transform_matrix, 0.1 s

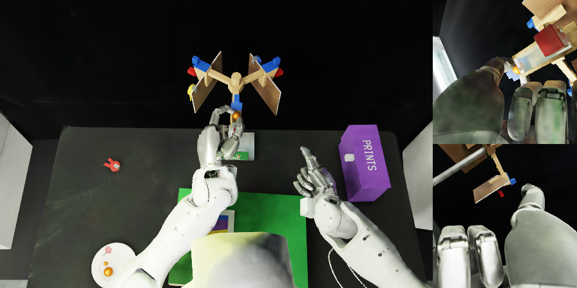R 534 -182 204, 68 68 27, -47 12 88, 93, tips -62 -45 199, -60 -153 199, -22 -77 99, -1 -79 92, 17 -86 81. L 596 5 312, 73 -68 5, 68 73 5, 17, tips -42 86 193, -42 111 194, -20 76 100, 0 77 94, 19 84 83. Camera 49 44 1232, 45 1 -90, 2 -100 -1
right matrix: -0.561 -0.469 0.682 0.534 0.725 0.121 0.678 -0.182 -0.400 0.875 0.272 0.204; gripper: 0.093; thumb: -0.062 -0.045 0.199; index: -0.060 -0.153 0.199; middle: -0.022 -0.077 0.099; ring: -0.001 -0.079 0.092; little: 0.017 -0.086 0.081
left matrix: 0.066 0.680 0.731 0.596 0.001 0.732 -0.681 0.005 -0.998 0.045 0.048 0.312; gripper: 0.017; thumb: -0.042 0.086 0.193; index: -0.042 0.111 0.194; middle: -0.020 0.076 0.100; ring: 0.000 0.077 0.094; little: 0.019 0.084 0.083

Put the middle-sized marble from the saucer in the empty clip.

right matrix: -0.562 -0.468 0.683 0.534 0.724 0.121 0.679 -0.182 -0.400 0.876 0.270 0.204; gripper: 0.095; thumb: -0.062 -0.046 0.200; index: -0.060 -0.152 0.199
left matrix: 0.067 0.680 0.730 0.597 0.000 0.732 -0.681 0.005 -0.998 0.045 0.049 0.311; gripper: 0.029; thumb: -0.042 0.085 0.193; ring: 0.000 0.078 0.094
